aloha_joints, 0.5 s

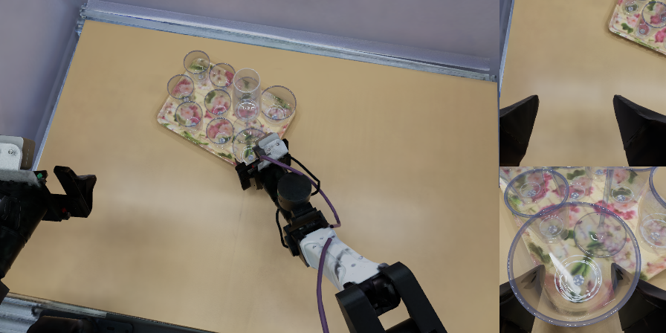R joints 34 123 57 52 -6 -2, 443 18 44, 73 63 -25, 65 -76 -2, 71. L joints 3 51 47 -26 -1 0, 299 327 208, 85 8 -52, 9 -100 0, 82. Camera 234 -11 757, 24 4 -97, 16 -99 0
[0.049, 0.895, 0.817, -0.445, -0.025, -0.002, 0.99, 0.594, 2.150, 1.003, 0.908, -0.107, -0.026, 0.85]

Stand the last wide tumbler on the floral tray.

[0.049, 0.895, 0.817, -0.445, -0.025, -0.002, 1.00, 0.594, 2.160, 1.008, 0.924, -0.090, -0.029, 0.61]
